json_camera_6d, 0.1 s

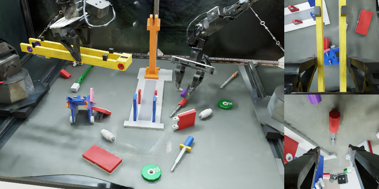R 146 -14 959, -27 95 16, 83 31 -45, 36. L -166 -115 775, 23 85 48, -35 53 -77, 47. Camera 587, 0 -83 -56
{"right": {"position": [0.146, -0.014, 0.959], "rotation": [0.481, -0.012, 0.877, 0.834, 0.313, -0.453], "gripper": 0.036}, "left": {"position": [-0.166, -0.115, 0.775], "rotation": [0.908, -0.010, -0.419, -0.350, 0.531, -0.771], "gripper": 0.047}}

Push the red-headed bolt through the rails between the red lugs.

{"right": {"position": [0.147, -0.007, 0.964], "rotation": [0.486, -0.012, 0.874, 0.833, 0.307, -0.460], "gripper": 0.035}, "left": {"position": [-0.166, -0.115, 0.775], "rotation": [0.907, -0.010, -0.420, -0.351, 0.531, -0.771], "gripper": 0.004}}
